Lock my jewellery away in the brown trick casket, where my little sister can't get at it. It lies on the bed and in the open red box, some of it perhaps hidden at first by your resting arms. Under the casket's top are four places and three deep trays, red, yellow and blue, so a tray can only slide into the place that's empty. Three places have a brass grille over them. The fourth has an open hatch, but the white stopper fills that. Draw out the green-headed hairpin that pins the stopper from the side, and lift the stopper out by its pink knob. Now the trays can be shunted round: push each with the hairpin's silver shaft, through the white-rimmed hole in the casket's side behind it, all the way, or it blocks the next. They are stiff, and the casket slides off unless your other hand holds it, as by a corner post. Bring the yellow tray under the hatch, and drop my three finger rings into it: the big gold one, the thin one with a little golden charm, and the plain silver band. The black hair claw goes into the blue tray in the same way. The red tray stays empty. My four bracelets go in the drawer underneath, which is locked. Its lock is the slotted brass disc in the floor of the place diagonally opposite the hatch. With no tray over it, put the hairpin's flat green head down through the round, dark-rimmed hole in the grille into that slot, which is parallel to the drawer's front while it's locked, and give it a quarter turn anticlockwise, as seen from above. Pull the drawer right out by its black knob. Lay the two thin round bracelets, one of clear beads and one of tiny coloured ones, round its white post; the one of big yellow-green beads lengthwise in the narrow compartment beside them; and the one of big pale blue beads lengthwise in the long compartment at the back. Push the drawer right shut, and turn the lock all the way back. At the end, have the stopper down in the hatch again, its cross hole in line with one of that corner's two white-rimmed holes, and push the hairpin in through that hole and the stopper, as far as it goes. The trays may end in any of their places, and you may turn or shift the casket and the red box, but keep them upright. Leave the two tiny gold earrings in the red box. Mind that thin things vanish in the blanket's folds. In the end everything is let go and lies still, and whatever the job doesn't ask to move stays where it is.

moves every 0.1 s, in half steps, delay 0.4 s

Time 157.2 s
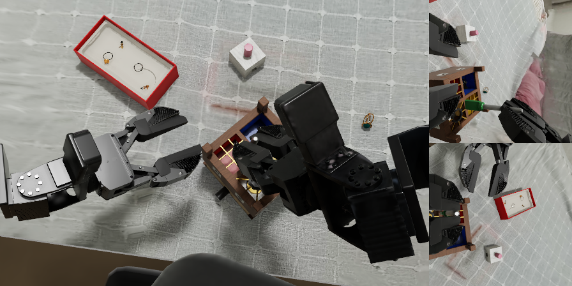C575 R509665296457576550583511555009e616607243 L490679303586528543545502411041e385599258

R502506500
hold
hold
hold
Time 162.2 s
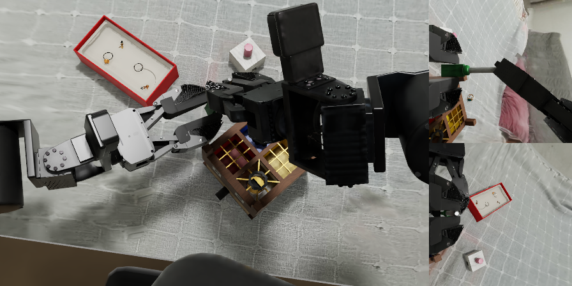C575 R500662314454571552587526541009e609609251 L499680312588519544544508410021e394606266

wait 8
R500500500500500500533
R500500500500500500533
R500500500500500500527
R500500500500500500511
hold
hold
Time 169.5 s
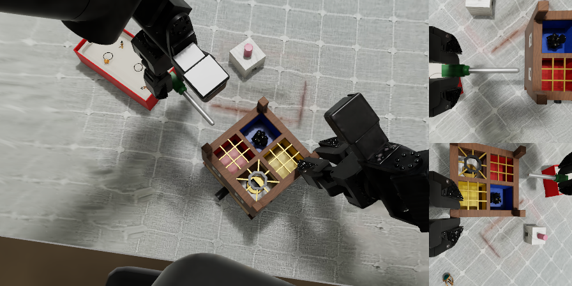C575 R539693295468587538576500564014e623602234 L481699328503600497424501435020e437569291

L503504495
L501504496
hold
hold
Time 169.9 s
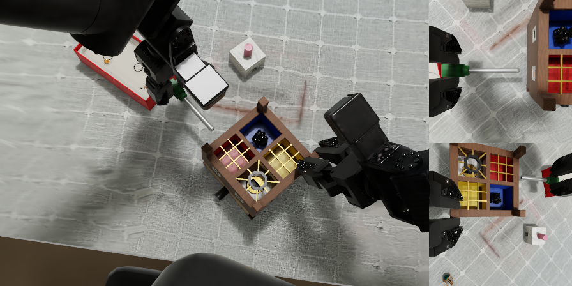C575 R539693295468587538576500564014e623602234 L481704328503600497424500435020e437575292

hold
L505500491500502500490
L511498482500504500490
L515498479
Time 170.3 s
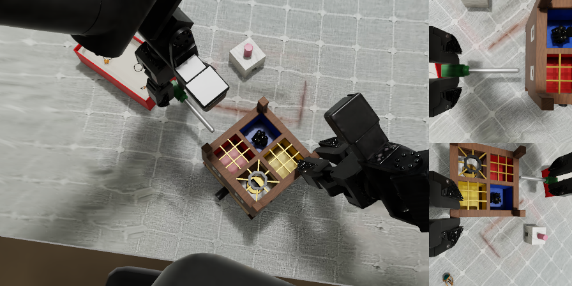C575 R539693295468587538576500564014e623602234 L481704327503600496424500435020e438575292

L517498483
L517498483e492504499
L517498483e488506500
L510500486
L505500493
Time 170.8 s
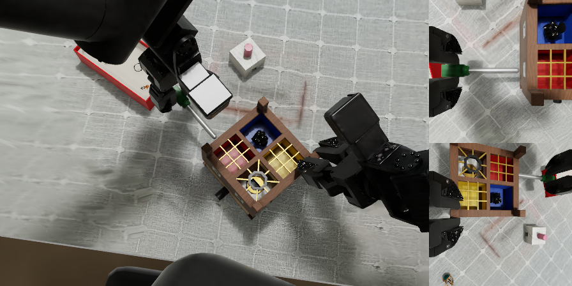C575 R539693295468587538576500564014e623602234 L483704324503600496423500436020e438574292

hold
hold
hold
hold
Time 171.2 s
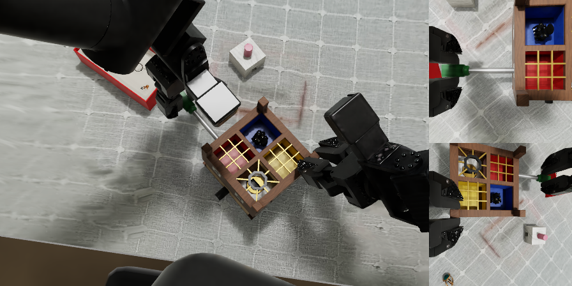C575 R539693295468587538576500564014e623602234 L485704321503600496423500437020e437575292

L513500482
L527502465
L541500453
L547500444495504497490
L542500448e504510501
L535500456e500514502
L534500458
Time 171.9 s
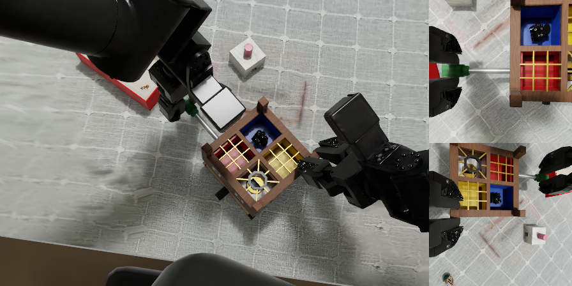C575 R539693295468587538576500564014e623602234 L487704319502600498423500436020e438574292

L530500461
L523500470
L517500479
L512500484
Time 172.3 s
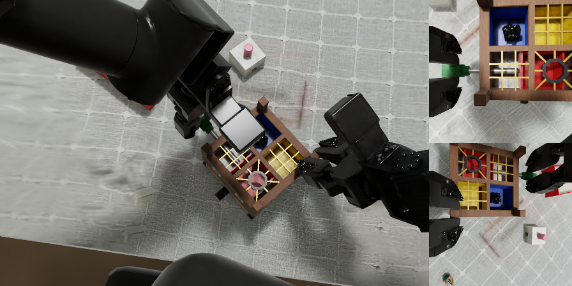C575 R539693295468587538576500564014e623602234 L493704312502600497423500436020e440575292

L512500484
L512500484
L512500484
L512500484
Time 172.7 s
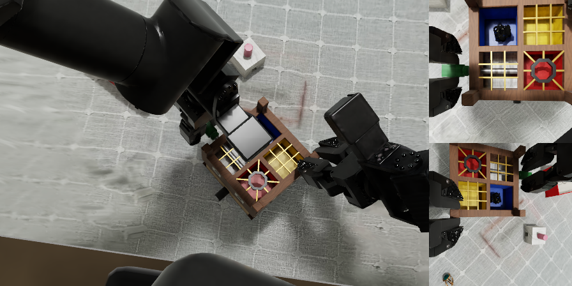C575 R539693295468587538576500564014e623602234 L495704310502600497423500436020e440576292

L512500484
L490500512
L466500538
L445502562
L437500575
R503496504500496500490 L454500554
R503492506500492500490 L467502536
R505492515500482500490 L476502528
R504494522500474500490 L474500529
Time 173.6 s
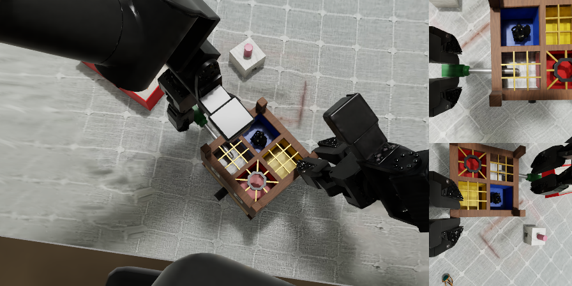C575 R538693295468587538576500565014e623602234 L489704317504600495422500437020e437576292

R503494528500468500490 L473496531
R499494531500464502490 L473492531
R497494533500464502490 L473488535
R497494533502464500490 L474486537
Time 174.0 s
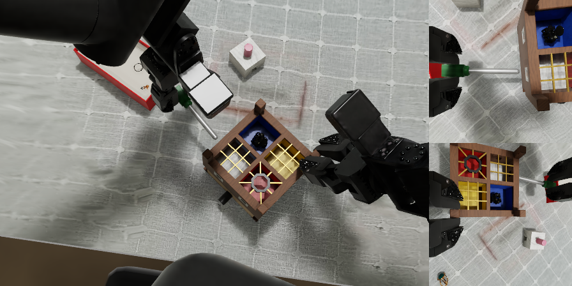C575 R539693296465587534570500572014e623601235 L483704325504600496422500437020e434577291

R495494531502464500490 L474484539
R493496530500464502490 L474484537502502500490
R491494530500464502490 L478486536
R490496528500464500490 L480486536
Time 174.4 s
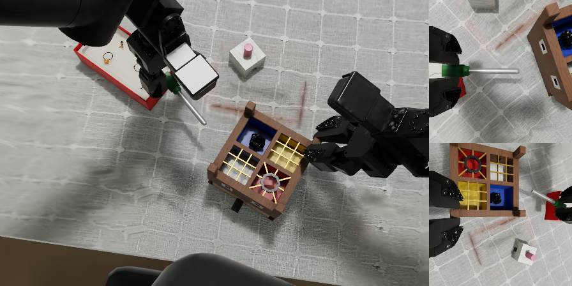C575 R539693301457587524549500587014e622599239 L478702331504600495422500437020e432578291

R488496526500462500490 L482486537500502502490
R488496526500462502490 L484484539
R488496524500464502490 L503494520
R488496524502464500490 L520506501500502500490
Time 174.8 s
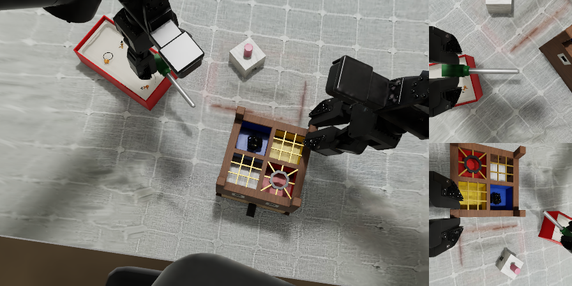C575 R538693306452587511524500597014e618597244 L473699339504600496422500438020e431578291

R485496523502464500490 L536514482
R483496521500464500490 L539516477500502498490
R483496519500462500490 L540516473
R483496519500462500490 L538518473500504500490
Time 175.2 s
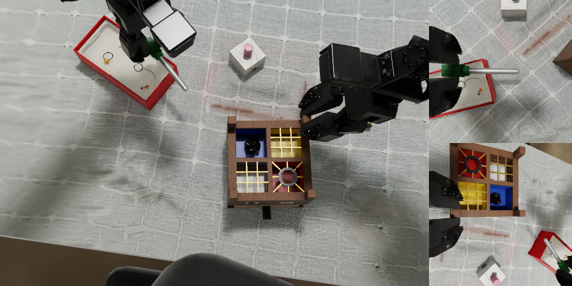C575 R536693310450587497496501600014e613597251 L471697344502600496421500439020e432580291

R483496517500464500490 L538518471
R482496515502464502490 L540518469
R481496509500464502490 L540518469
R481498509500464500490 L540518469e508514501
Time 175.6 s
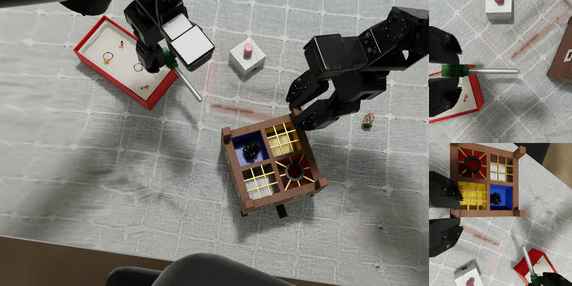C575 R532693313453587484469501595014e604598259 L478700340503600497420500440020e435581292

R487500510500480500490 L523510480e498514500
R497502507 L511504490
R503502504
R503500504
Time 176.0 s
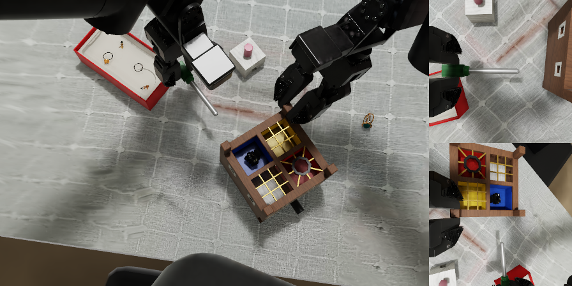C575 R528693314459587472444501583014e594601265 L485703335502600497420500441020e438581292

R503500504
R503500504
R503500504
R503500504
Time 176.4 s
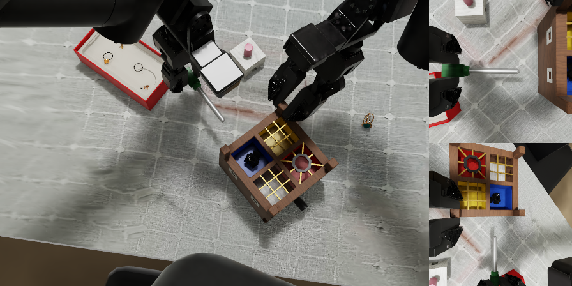C575 R527693315460586469439501580014e589602267 L487704333503600496419500441020e438583292

R503500504
R503500504
R503500504502500500527
R503500504502500500527
R502500502500500500523
R500500502500500500510
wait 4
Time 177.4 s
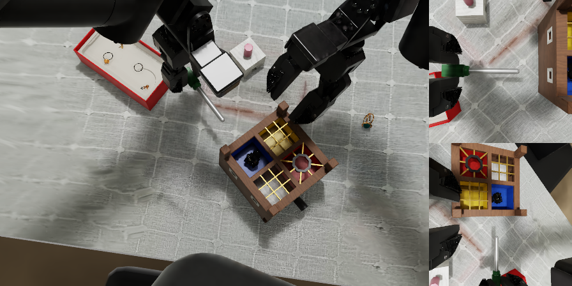C575 R527693316461587470440500580038e589602267 L487704333503600496419500441020e438583292

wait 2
R511464508
R523428518
R528428520502518500500
R523448506502536500500
R521476478500546500500
R517490465500550500500
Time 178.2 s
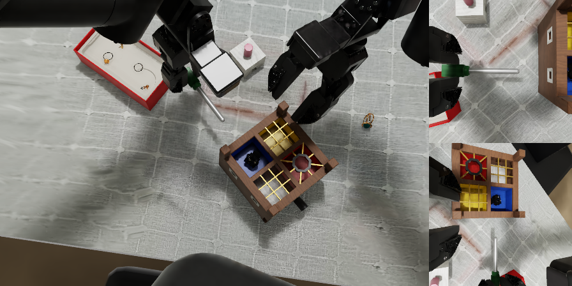C575 R529689316461586469439501580039e591601266 L487704333503600496419500441020e438583292

R520500450500552498500
R523502443500552498500
R524500439500550500500
R525500441500550500500
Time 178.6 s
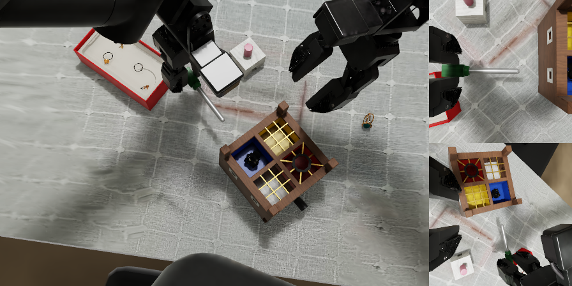C575 R534681317453587482465500594039e605593259 L487704333503600496419500441020e438583292

R525500443500552500500
R525502441500552500500
R527502441500552500500
R525500443500552500500
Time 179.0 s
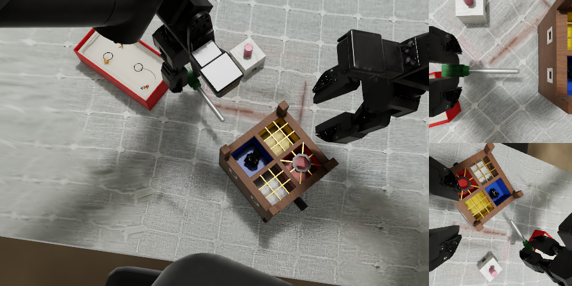C575 R540681307451587502504500600039e619590246 L487704333503600496419500441020e438583292

R524502449500552500500
R523502456500552500500
R518502463498552500500
R514500471500552500500
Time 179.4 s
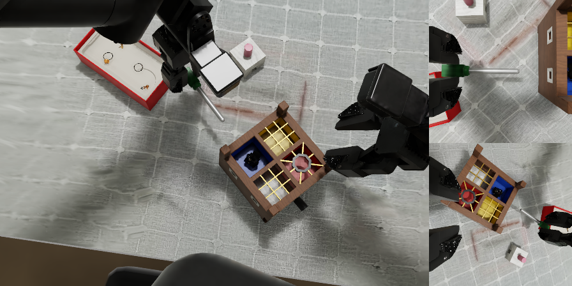C575 R545682297455587522543500590039e627590232 L487704333503600496419500441020e438583292

R506500485500530500500
R500502490498508500500
hold
hold
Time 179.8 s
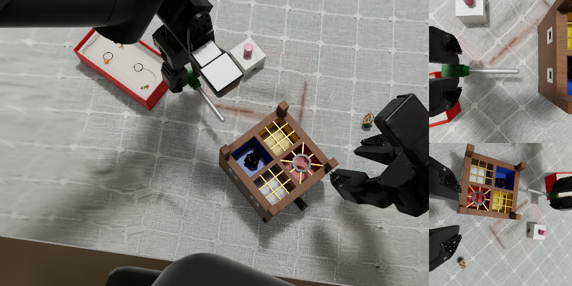C575 R550682289467587537575500566039e630591222 L487704333503600496419500441020e438583292

hold
R491516506500498500500
R482534511
R482544511500498500500
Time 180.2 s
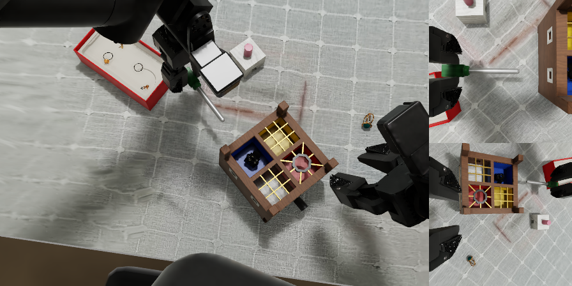C575 R551682288470587540580500560039e630592221 L487704333503600496419500441020e438583292

R487544510
R489538510
R491534510
R497520505
R500508498
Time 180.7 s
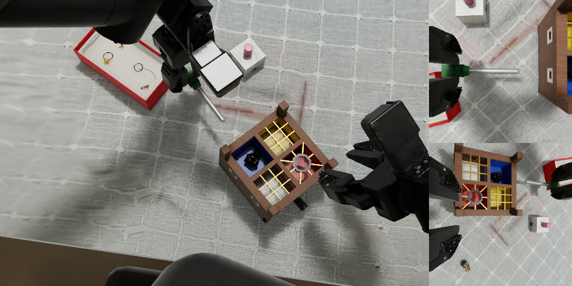C575 R547688291470586540579500561039e629595225 L487704333503600496419500441020e438583292

hold
hold
hold
hold
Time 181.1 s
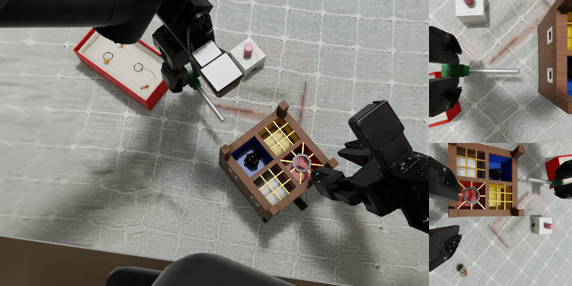C575 R546693292470587540579500561039e627598228 L487704333503600496419500441020e438583292

R500502498500498500461
R500502498500500500461
R502502500500500500470
R500500500500500500487
R500500498500500500487
R500500500500500500487
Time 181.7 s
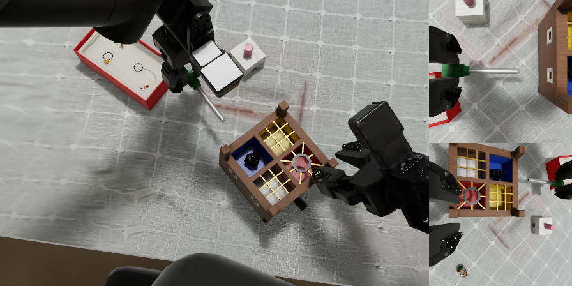C575 R546693292470587540579500561022e627598228 L487704333503600496419500441020e438583292

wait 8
L516500477
L533500454
L530498463
L512496488
L501498504
hold
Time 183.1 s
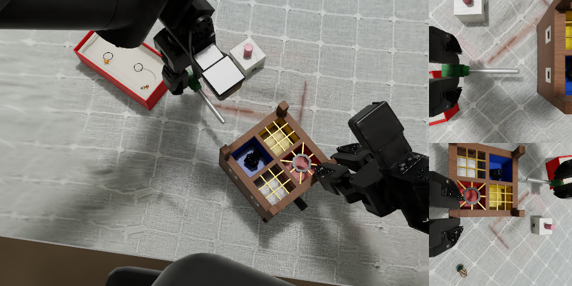C575 R546693292470587540579500561014e627598228 L489704331502600497420500440020e438583292

hold
L500500490
L501500480500496498490
L504500473
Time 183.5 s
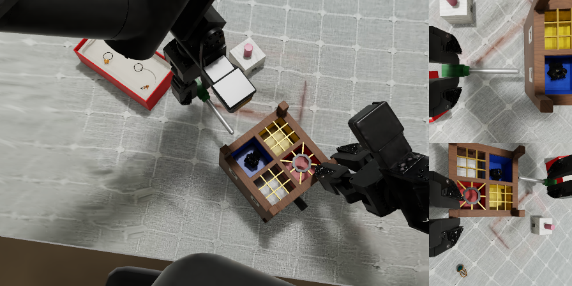C575 R546693292470587540579500561014e627598228 L492704327502600496419500441020e439581292

L505498479498496498490
R500500500 L511498480
R500500500 L514498484
L510498488e494506499
R500500500 L505498495e494506499
